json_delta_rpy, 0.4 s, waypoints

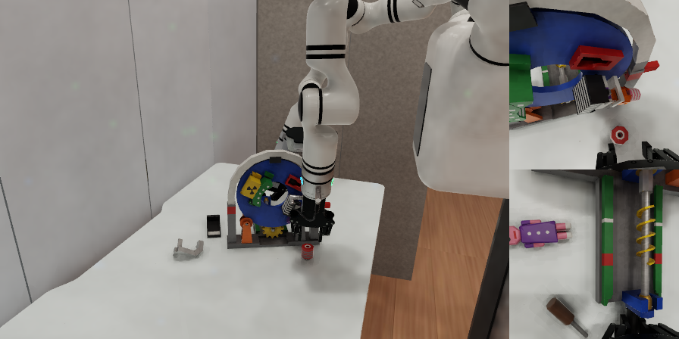R 433 -202 18, 31 14 -94, 86 39 34, 14. L 255 34 77, 10 -36 -93, -97 -23 -1, 38. Camera 117 763 515, 32 -88 -37, -94 -34 0

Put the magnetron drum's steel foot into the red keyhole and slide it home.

{"right": {"position": {"x": -0.1, "y": 0.3, "z": -0.1}, "rotation": {"roll": 0.9, "pitch": 0.2, "yaw": 0.0}, "grip": 0.00}, "left": {"position": {"x": 6.7, "y": 0.7, "z": -10.1}, "rotation": {"roll": -0.9, "pitch": -0.2, "yaw": -9.1}, "grip": 0.59}}
